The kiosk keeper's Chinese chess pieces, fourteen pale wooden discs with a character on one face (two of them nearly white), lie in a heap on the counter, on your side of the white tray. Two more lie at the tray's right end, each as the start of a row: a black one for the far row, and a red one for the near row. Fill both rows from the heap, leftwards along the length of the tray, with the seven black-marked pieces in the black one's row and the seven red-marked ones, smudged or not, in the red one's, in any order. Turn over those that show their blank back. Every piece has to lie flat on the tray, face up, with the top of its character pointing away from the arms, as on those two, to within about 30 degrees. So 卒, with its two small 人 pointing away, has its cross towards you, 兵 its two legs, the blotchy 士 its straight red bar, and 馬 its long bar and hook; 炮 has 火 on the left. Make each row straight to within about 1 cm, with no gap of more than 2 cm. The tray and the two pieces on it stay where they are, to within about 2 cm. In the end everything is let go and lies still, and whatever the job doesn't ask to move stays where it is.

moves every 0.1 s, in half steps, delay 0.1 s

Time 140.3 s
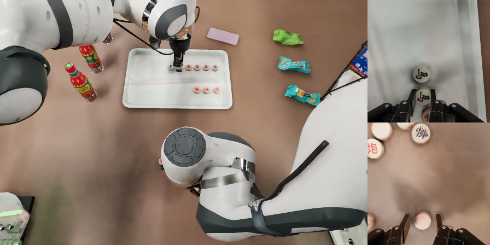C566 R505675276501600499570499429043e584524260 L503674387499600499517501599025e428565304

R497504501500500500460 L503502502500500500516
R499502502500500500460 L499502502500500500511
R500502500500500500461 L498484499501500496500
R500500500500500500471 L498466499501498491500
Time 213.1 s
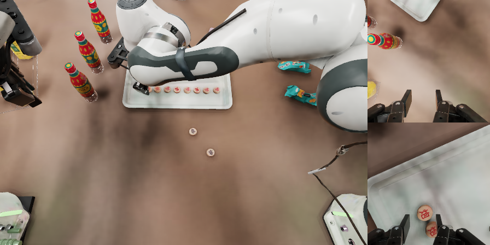C566 R477669358500600502541499591043e576563299 L420607314501600500558500418041e342517223

R579482418498492499500
R584488412498492499500
R583490409498492499500
R581490408498490499500
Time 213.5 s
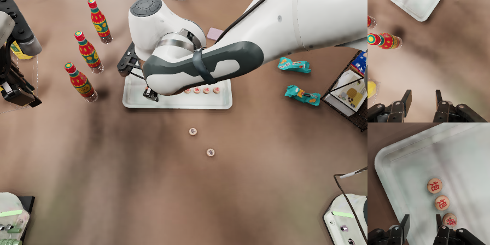C566 R487668348501600501538499593043e582549296 L420607314501600500558500418041e342517224

R578488410500490500500
R575486410500490500500
R573486414500490500500
R569484416502490501500
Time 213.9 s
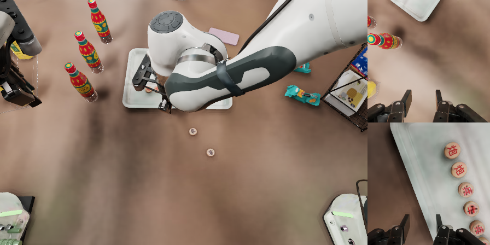C566 R499668336501600500534499594043e588537292 L420607314501600500558500418041e342517224

R566484417501488503500
R561486420501488503500
R543486440502490501500
R534490450502492501500
